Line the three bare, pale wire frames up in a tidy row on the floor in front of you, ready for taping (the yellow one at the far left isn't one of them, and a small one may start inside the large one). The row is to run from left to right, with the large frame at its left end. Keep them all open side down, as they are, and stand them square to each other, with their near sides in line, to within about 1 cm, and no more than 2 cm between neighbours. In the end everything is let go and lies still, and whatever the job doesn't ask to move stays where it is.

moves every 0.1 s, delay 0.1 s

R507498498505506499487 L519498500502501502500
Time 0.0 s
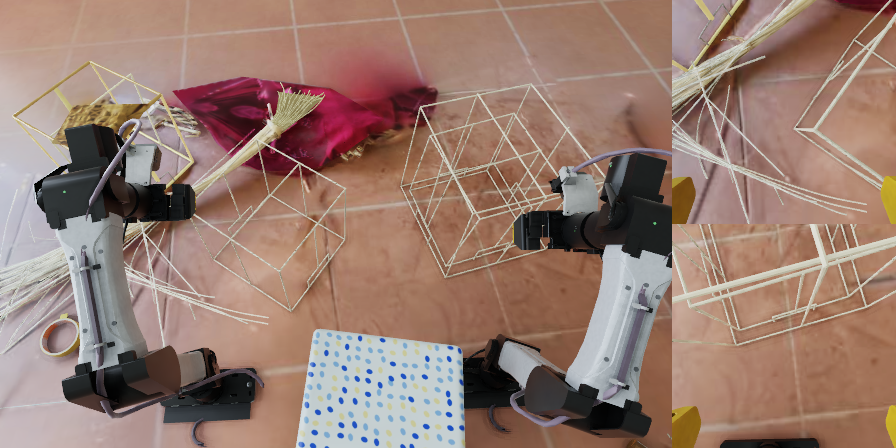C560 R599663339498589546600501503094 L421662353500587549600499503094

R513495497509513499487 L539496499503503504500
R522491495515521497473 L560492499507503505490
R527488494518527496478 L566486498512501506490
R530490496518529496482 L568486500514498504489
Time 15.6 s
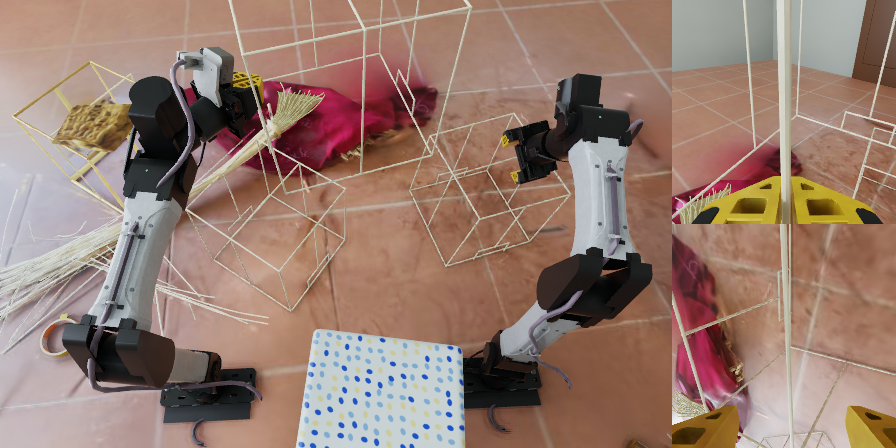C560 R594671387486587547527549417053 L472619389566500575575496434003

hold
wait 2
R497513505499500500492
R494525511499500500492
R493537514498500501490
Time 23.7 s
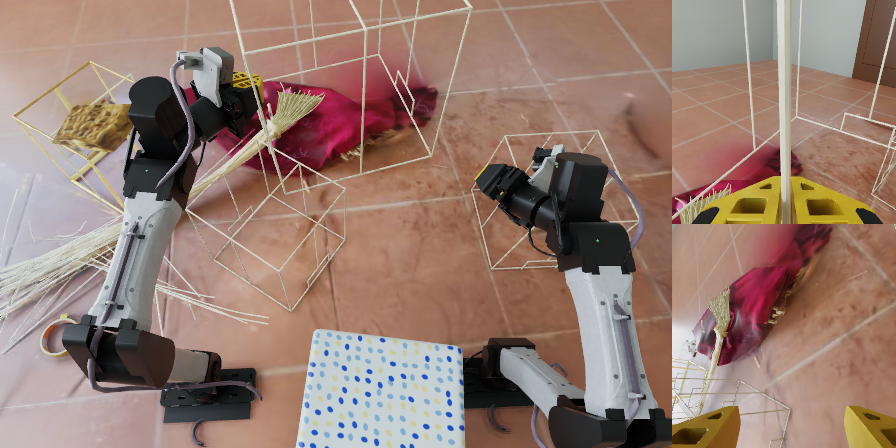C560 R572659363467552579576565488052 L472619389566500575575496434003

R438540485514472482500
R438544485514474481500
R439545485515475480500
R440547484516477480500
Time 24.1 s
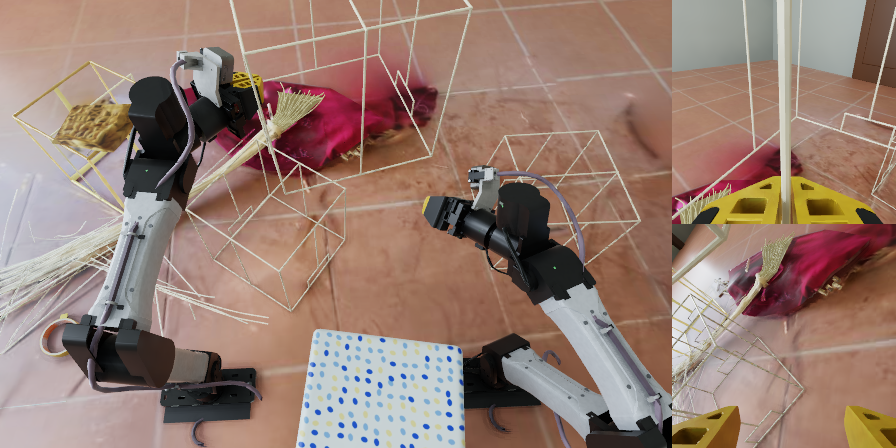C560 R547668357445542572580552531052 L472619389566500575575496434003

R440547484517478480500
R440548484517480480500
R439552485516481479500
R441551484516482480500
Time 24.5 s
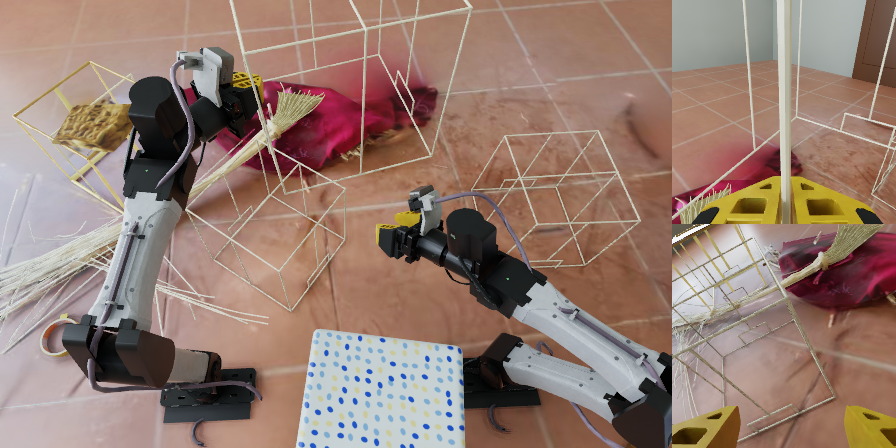C560 R524676351429534562571531564052 L472619389566500575575496434003

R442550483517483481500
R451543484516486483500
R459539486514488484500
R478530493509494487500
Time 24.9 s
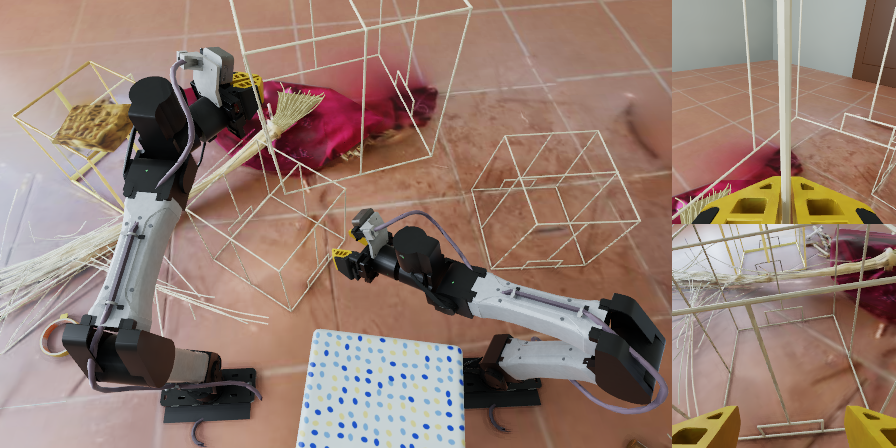C560 R503687346422535552558509581052 L472619389566500575575496434003

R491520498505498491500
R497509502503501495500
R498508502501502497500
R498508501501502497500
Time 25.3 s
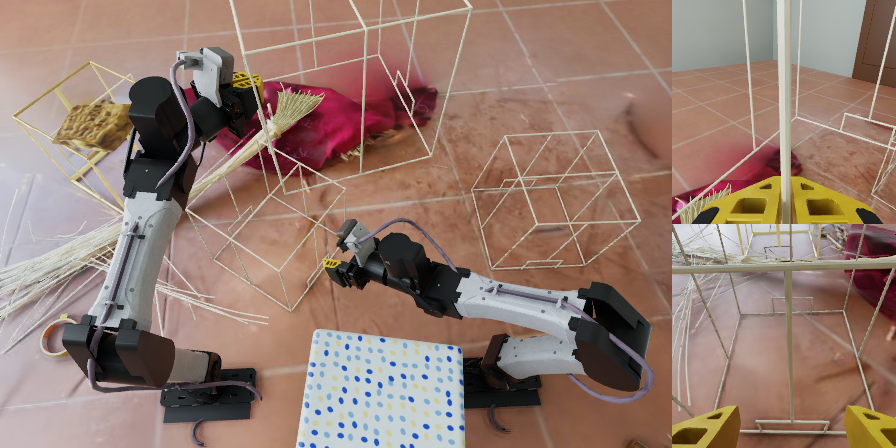C560 R500691344422538549554501584052 L472619389566500575575496434003

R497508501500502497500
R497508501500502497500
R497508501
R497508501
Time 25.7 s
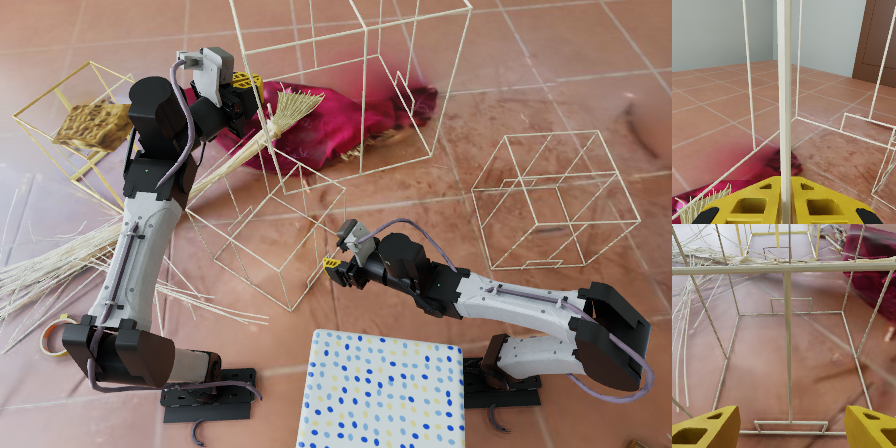C560 R500691345422537550554500584052 L472619389566500575575496434003

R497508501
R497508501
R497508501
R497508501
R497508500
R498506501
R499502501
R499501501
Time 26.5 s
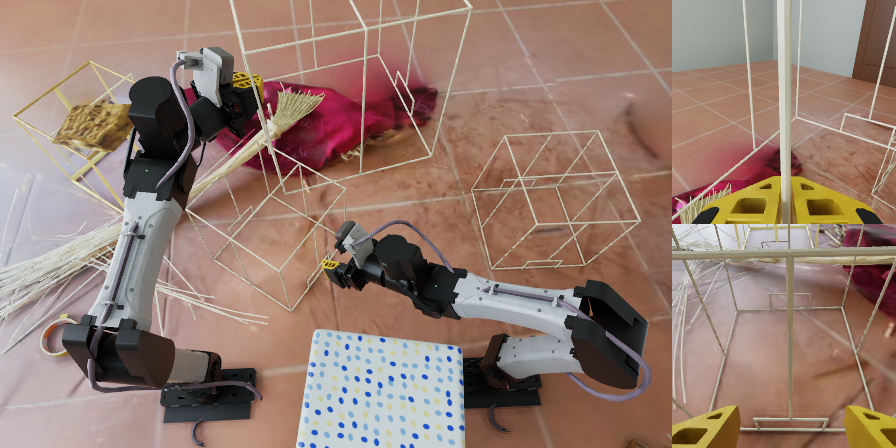C560 R500693345423539550555499584052 L472619389566500575575496434003

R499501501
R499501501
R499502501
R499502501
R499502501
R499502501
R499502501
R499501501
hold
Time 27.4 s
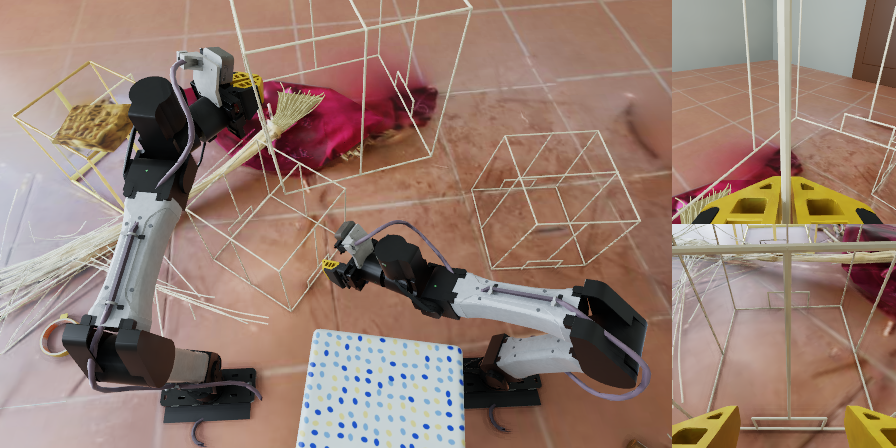C560 R500693345423540551555499583052 L472619389566500575575496434003

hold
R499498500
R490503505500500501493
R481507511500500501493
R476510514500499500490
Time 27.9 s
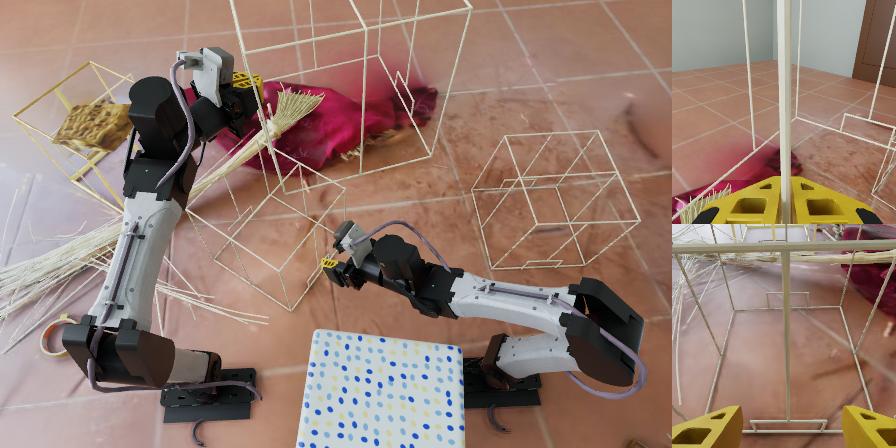C560 R498694346424539551555499583048 L472619389566500575575496434003

R476508515500499500493
R480503513500499501493
R483501511
R490499507500499502462
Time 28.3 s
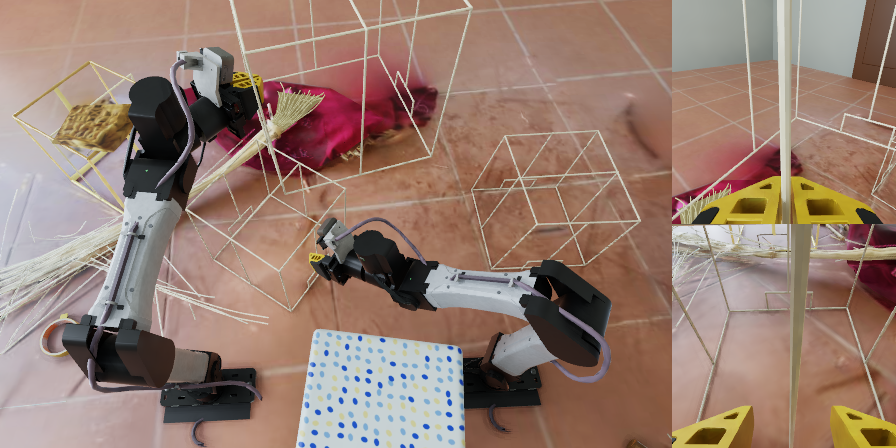C560 R491699350424541551555499583037 L472619389566500575575496434003

R494497504500499502464
R497495503500500501489
R497495502
R498495503
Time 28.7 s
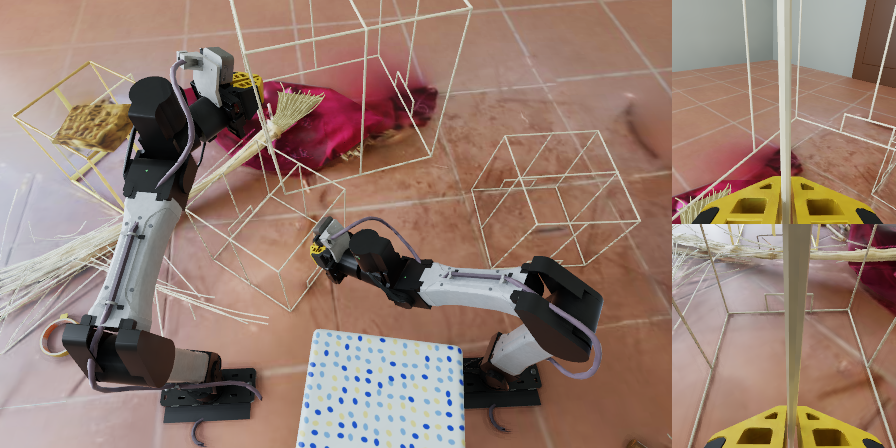C560 R490700351424540551555499583003 L472619389566500575575496434003

R498495503
R498480503501499503498
R498465504502500505498
R505446503503502507498
R513429502504505509498
R537435504504514510498
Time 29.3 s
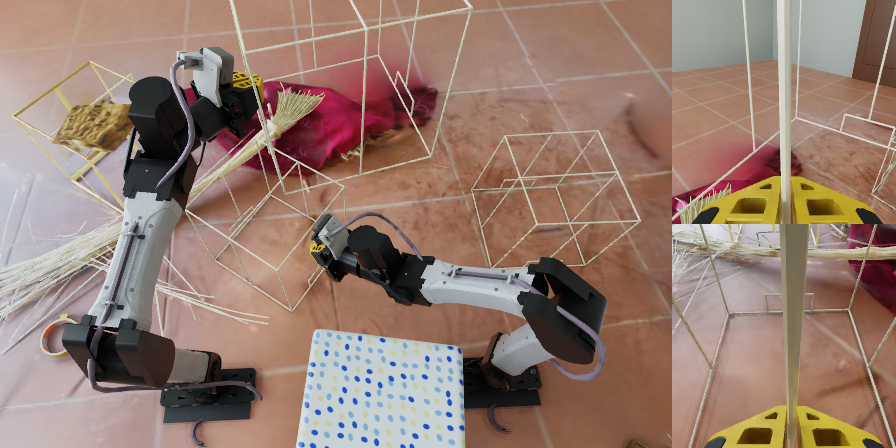C560 R491697350425544550555498583003 L472619389566500575575496434003

R556443506505523512498
R573460507504530511498
R583483507501534507498
R584498509499536505498
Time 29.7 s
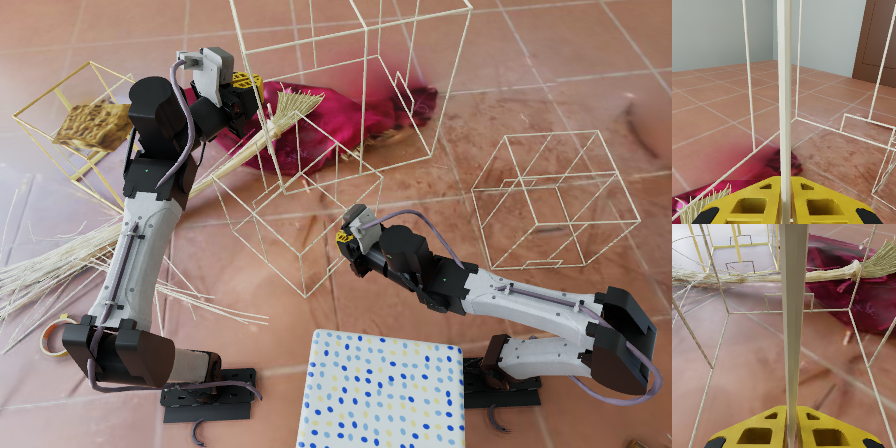C560 R507683350434537566570498571003 L472619389566500575575496434003

R584499511499537505498
R584496514501538506498
R586494517502539506498
R584498519502538505498
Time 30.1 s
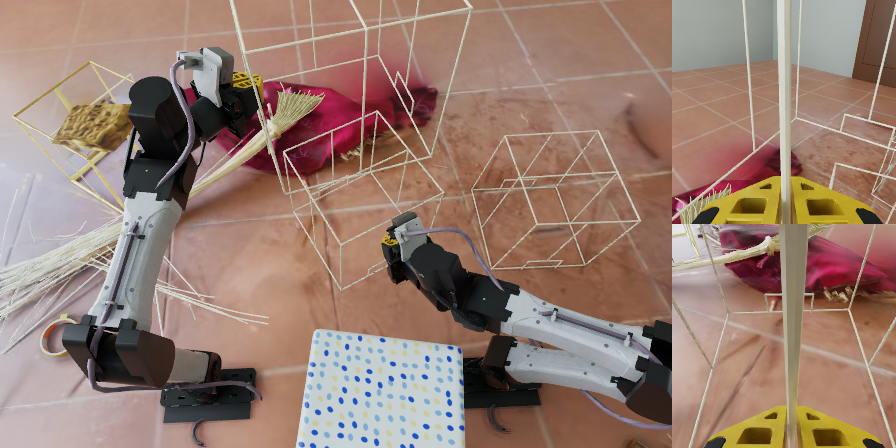C560 R532685350459540582589497546003 L472619389566500575575496434003

R582502519501537504498
R570506516502529503498
R559510512502522503498
R544512507502513503498
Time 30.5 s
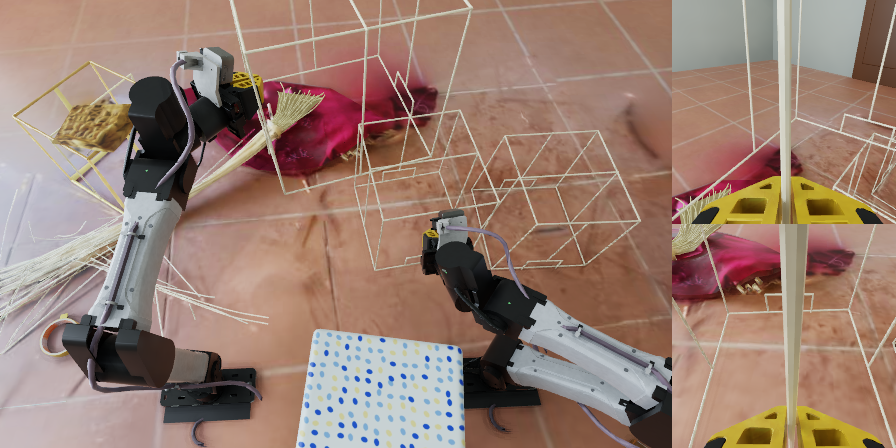C560 R556687354488540591599497515003 L472619389566500575575496434003

R533513504502508502498
R517508502502503502498
R507503501
R503499500
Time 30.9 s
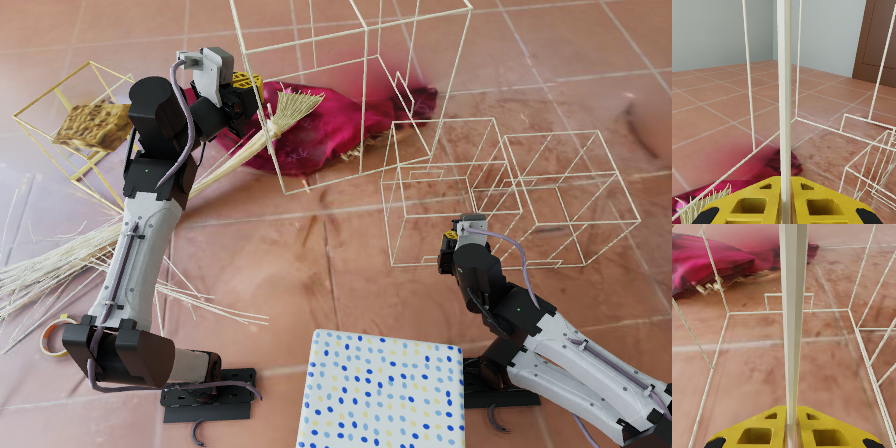C560 R565692355496539592600498506003 L472619389566500575575496434003

R504498500
R505498501
R505498501
R505498501
R506498501
R506498501
R506498501
R506498501
R506498501502502502498
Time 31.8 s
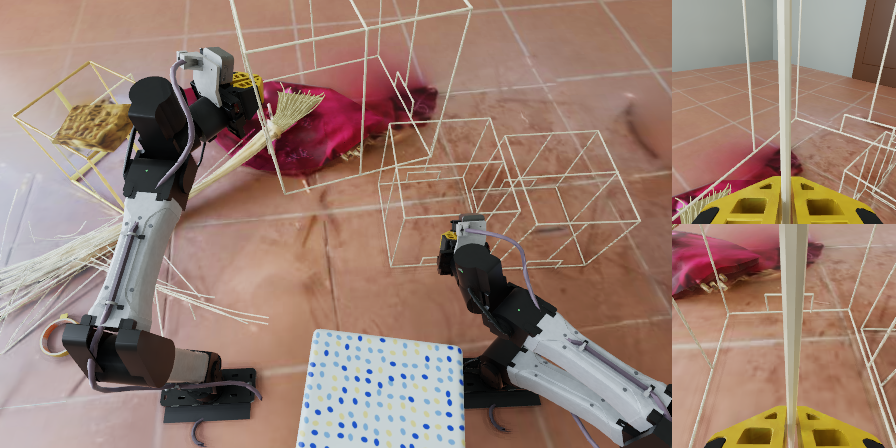C560 R565692355494539592600498507003 L472619389566500575575496434003

R504498501
R502499500
hold
hold
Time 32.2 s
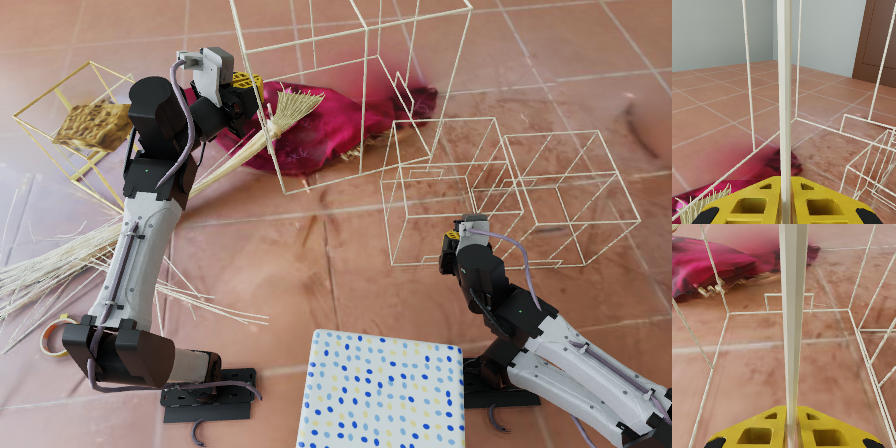C560 R566691355495538592600499506003 L472619389566500575575496434003

hold
hold
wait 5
R502504500499501500498 L489505497500506500498
R503509499 L479509494500511500498
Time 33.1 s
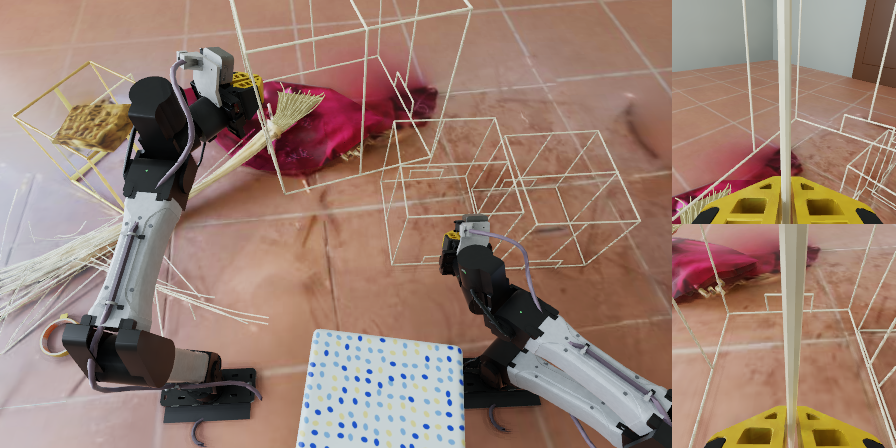C560 R566691355495538592600499506003 L471619389567499574574496433003

R503513498498501499498 L466522491499519501498
R503515498 L463535488497525501498
R502514499 L478559490495523501498
R502514499 L493581495492520500498
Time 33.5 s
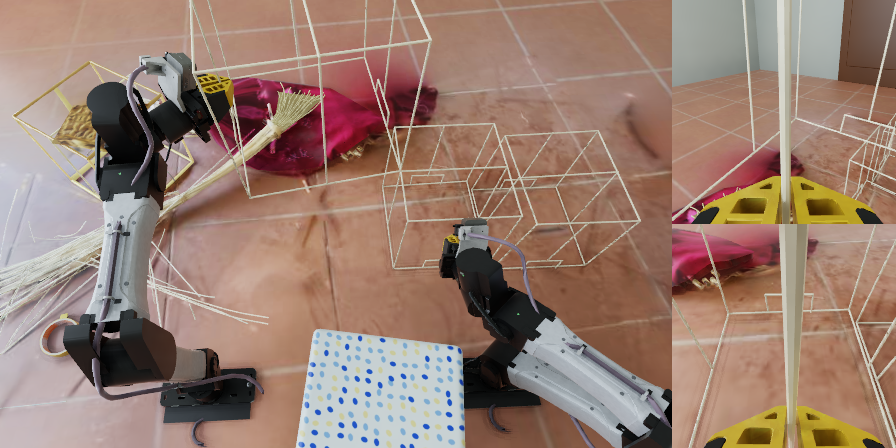C560 R567696354496539592600498505003 L458620387575495566566504425003

R501509499 L502597500489513499498
R500504499 L500595503489507498498
L496592507489502497498
L495592509489500497498
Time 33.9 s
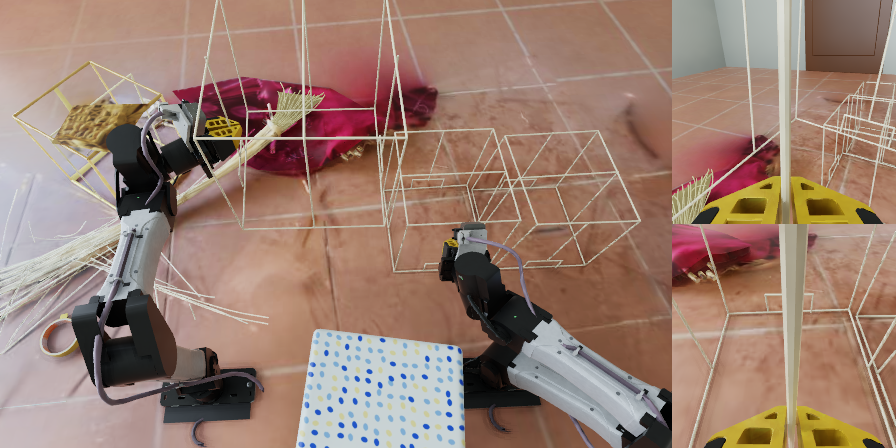C560 R568699354496540592600498505003 L459645383584496554554506416003

L496595510488499497498
L497596510488499497498
L500590508488499497498
L503586506488499497498
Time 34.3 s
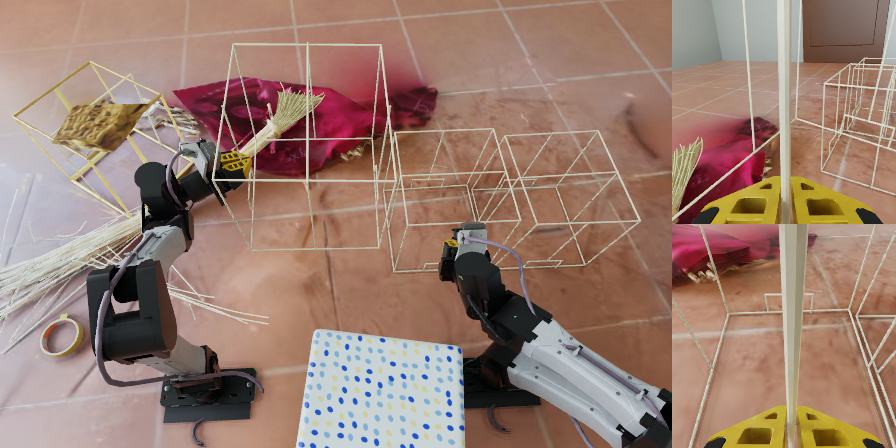C560 R568699354496540592600498505003 L459670384585496553553505416003

L507574505489498497498
L512565505490498497498
L514552505491498497498
L512544505491497498498
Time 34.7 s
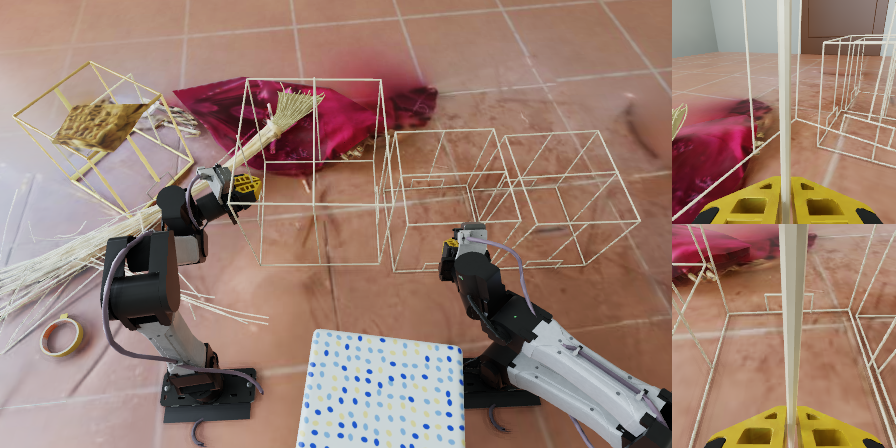C560 R568699354496540592600498505003 L462689385585497552552503415003

L506533505491497498498
L502525504492496498498
L499519503494497499498
L500519502493497499498
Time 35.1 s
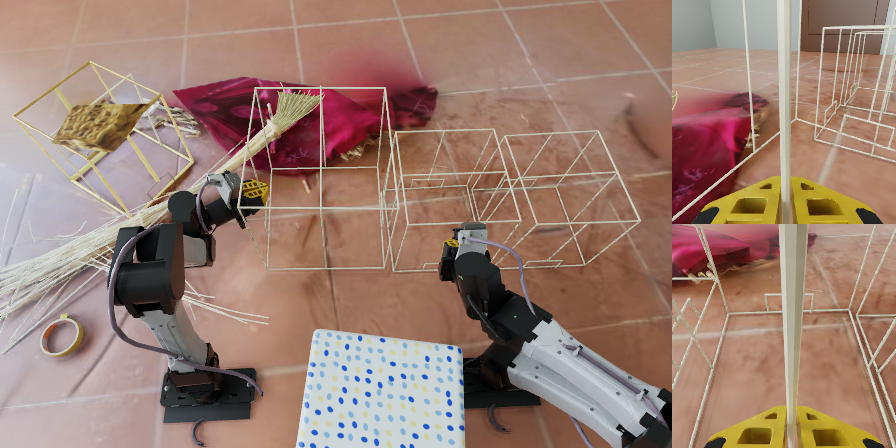C560 R568699354496540592600498505003 L464693385585498553553501415003

L500519502493498499498
L500519502493498499498
L500519502493498499498
L500519502493498499498
L500519502493498499498
L500519501493498499498
L500519501493498499498
L500517501494498499498
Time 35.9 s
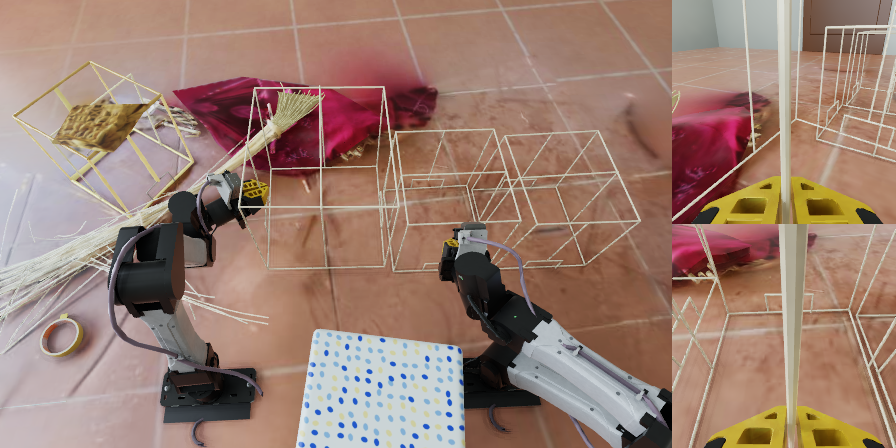C560 R568699354496540592600498505003 L464694386584498554554500416003

L501515501494499499498
L501515501494499499498
L501515501495499499498
L500515501495499499498
L500515501495499499498
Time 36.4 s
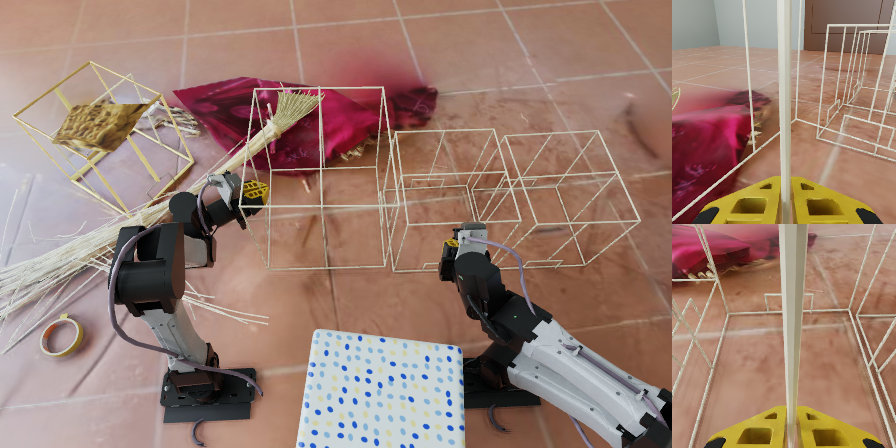C560 R568699354496540592600498505003 L464695386584498554554500416003

L500513500495499499498
L500512500495499499498
L500512500495499499498
L500512500495499499498
L500512500496499499498
L500512500496499499498
L500511500496499499498
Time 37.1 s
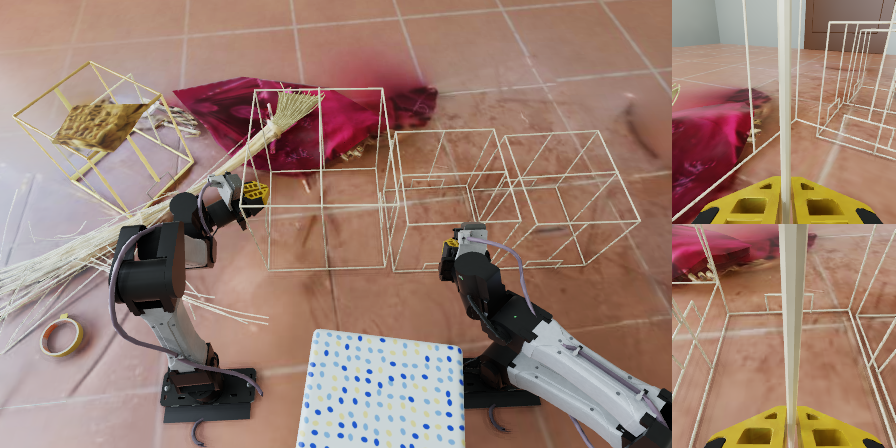C560 R568699354496540592600498505003 L464696386584499554554498416003

L501508500497499499498
L501507500497500499498
L501507500497500499498
L501507500
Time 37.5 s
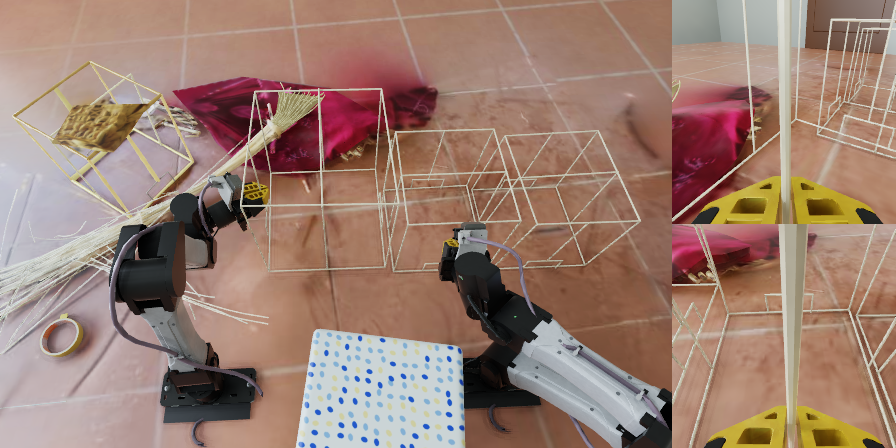C560 R568699354496540592600498505003 L464696386584499555555498416003

R500500500499500500540 L502510501
R500500500500500500540 L504514501
R500500500499500500533 L504517502497500500498
R499504499498499499511 L504518502497500500498
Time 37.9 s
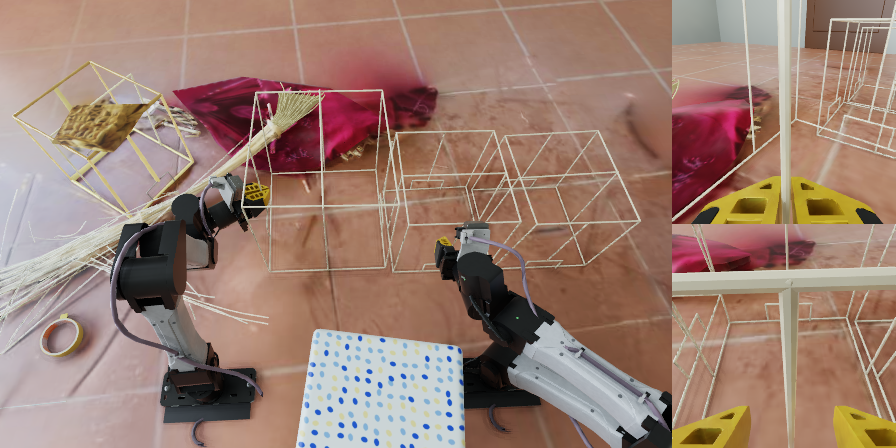C560 R568697354497537593600500504044 L465698386584499555555498416003

R498505499498499499505 L503517502
R498505499497499499500 L503517502
R499505497497499499500 L502513501
R499503494497499499500 L501509501
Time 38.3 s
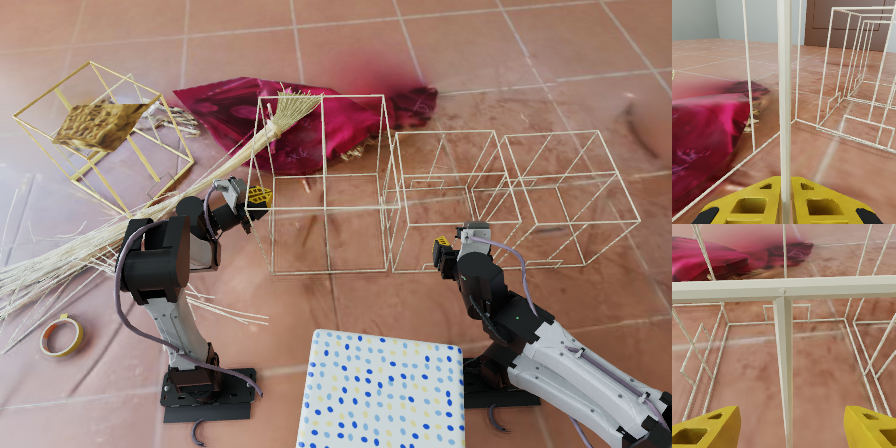C560 R568696354497537593600500503052 L466702386584500554554496416003

R500504491497499499500 L501506500
R498502490498498499500 L501506500
R498502490 L501506500
R498502489497499499500 L501506500
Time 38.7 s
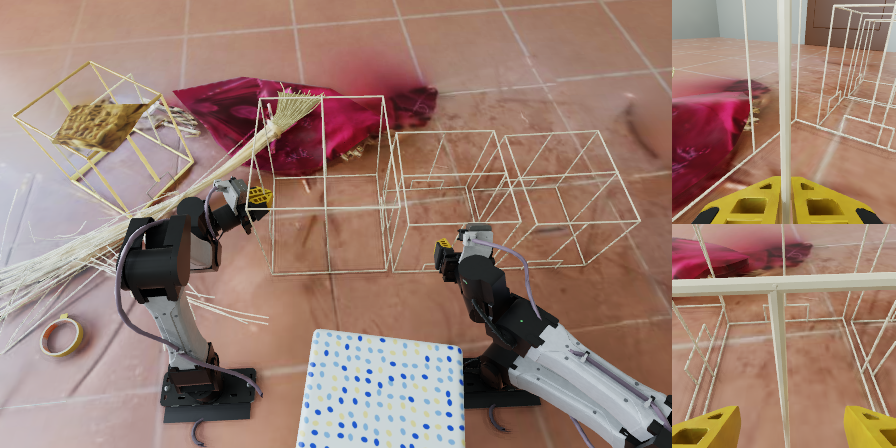C560 R569695352497537593600500503052 L466702386584500555555496416003

R499501489497499499500 L501506500
R499500489 L501506500
R500499487 L501506500
R500499484 L501506500
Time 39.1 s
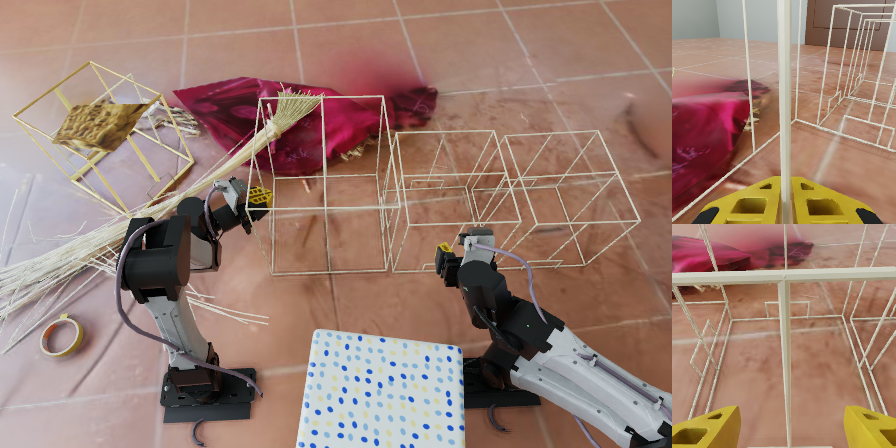C560 R568694349497537593600500504052 L466702386584500555555496416003

R501497481 L501505500
R501494479 L501503500
R502493481
R503493484500504502500
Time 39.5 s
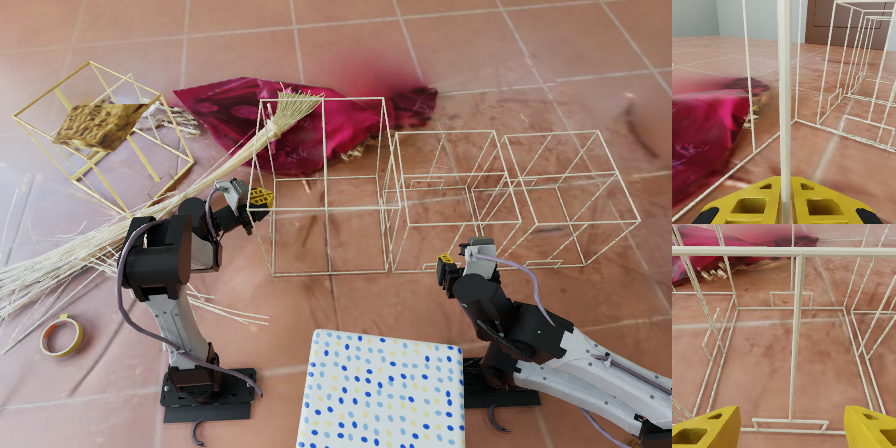C560 R568693342495539592600497507052 L466703387584500555555496416003

R504496491501504503500
R503499497501504502500
R503503499
R501505499
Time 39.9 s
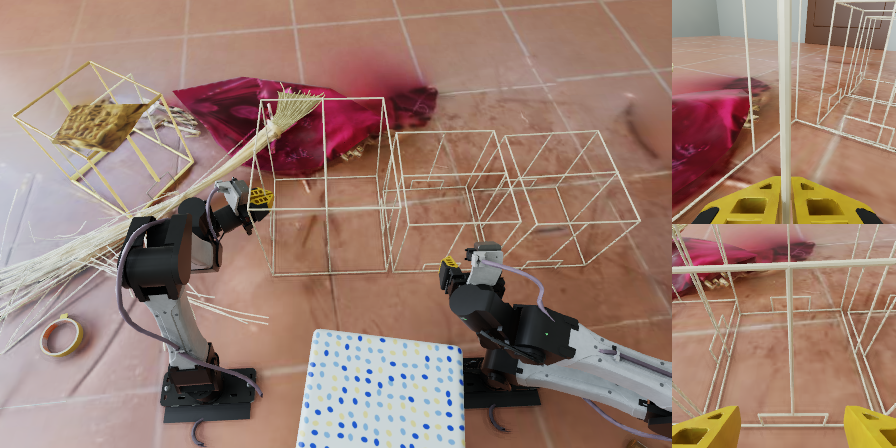C560 R568690340496537593600502504052 L466703387584500555555496416003

R500506499498500497500
R500507498497499496500
R500507498497499496500
R499507498497499496500
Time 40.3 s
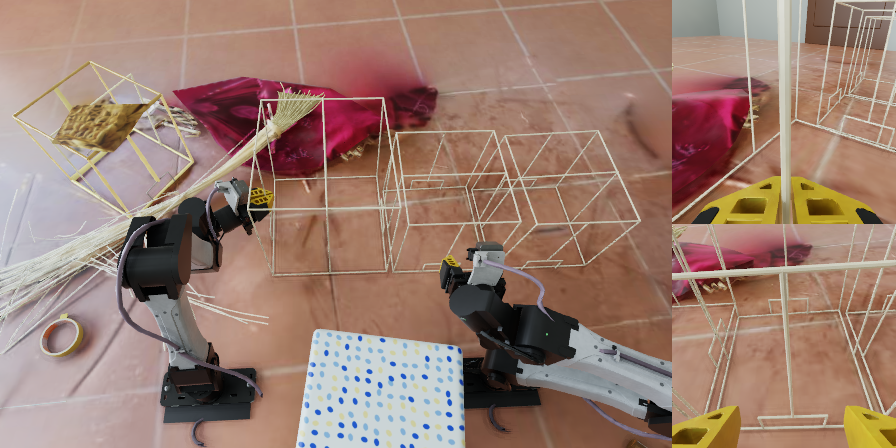C560 R569689340496536593600503503052 L466703387584500555555496416003

R499507498497499496500
R499507498497499496500
R499508498497499495500
R499508498497498495500
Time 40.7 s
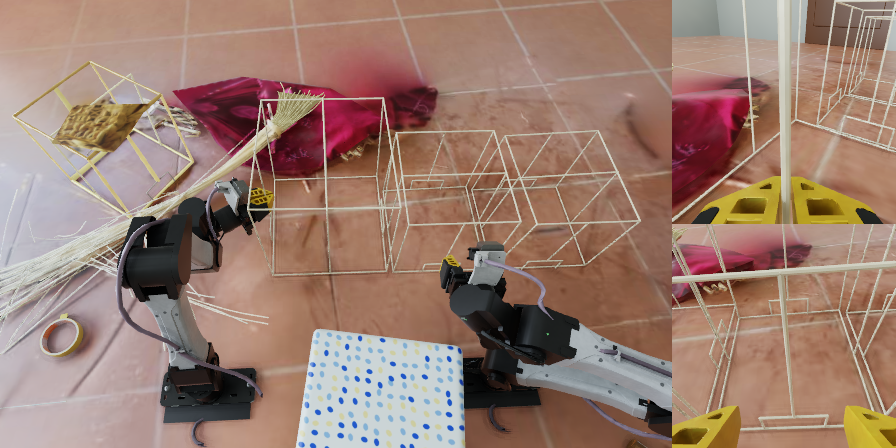C560 R569689340496536593600504502052 L466703387584500555555496416003

R499508498497498495500
R499508498497498495500
R499508498497498495500
R499508498497498495500
R499508498497498495500
R499507499498498495500
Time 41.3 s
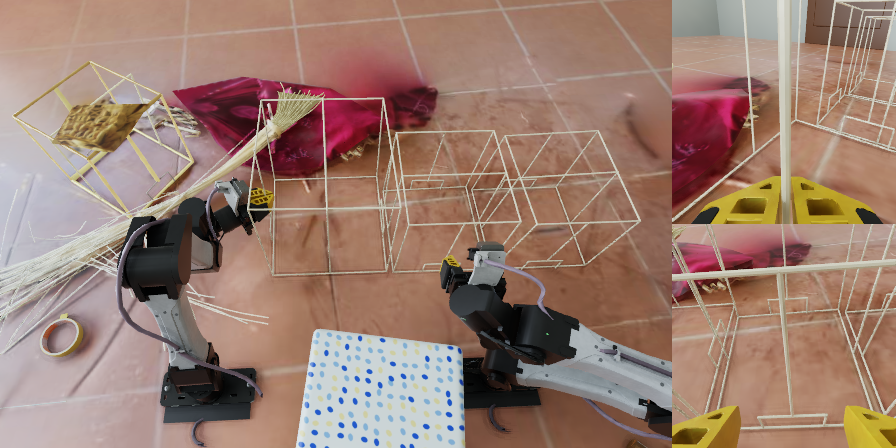C560 R569690340497537593600503502052 L466703387584500555555496416003

R498506499498498497500
R498505499498498498500
R498505499498498498500
R498505499499499498500
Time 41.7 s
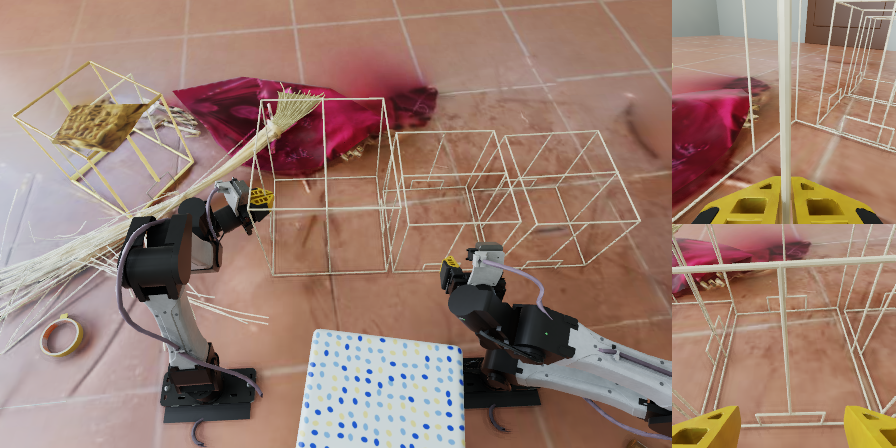C560 R569690339497538593600502503052 L466703387584500555555496416003

R499504499499499497500
R499504499
R500504499
R500503500
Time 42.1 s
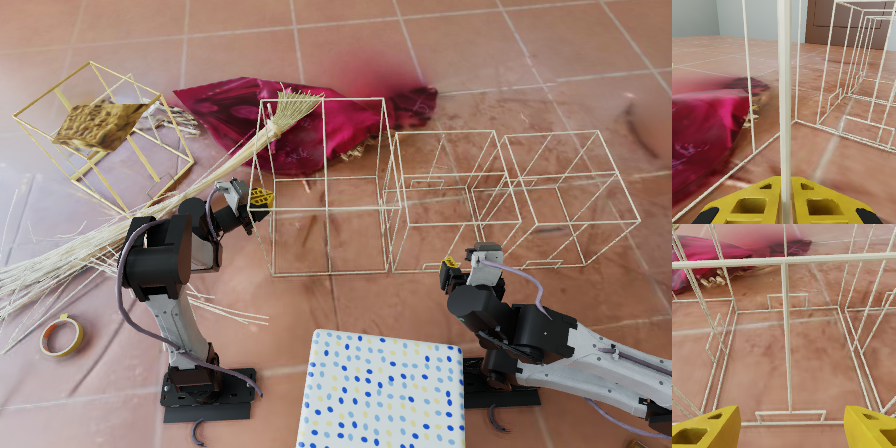C560 R569690339497538592600501503052 L466703387584500555555496416003

R500503500
R500503500 L500500500500500500540
R500503500 L500500500500500500540
R500503500 L500501500499500500535
